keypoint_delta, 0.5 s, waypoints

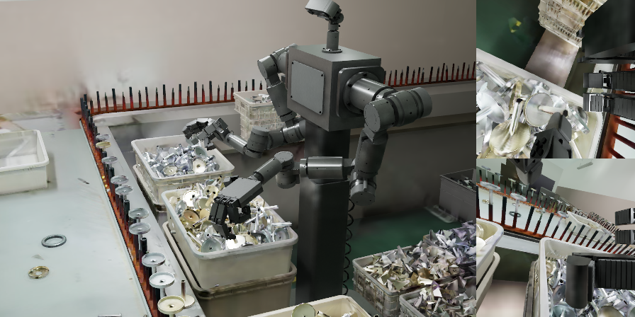R -176 718 2179, -88 35 -33, 24 -28 -93, 124, tips -60 -28 152, -103 -170 146, -79 -190 142, -6 -90 64. L -23 801 1575, 2 98 18, -29 17 -94, 32, tips -58 88 124, -59 123 118, -37 149 126, -11 105 32. Camera 986, 0 34 94, 100 0 0

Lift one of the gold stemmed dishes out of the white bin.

R501503500m500500500 L508533518501501491499501501t500500500i500500500m500500500r500500500
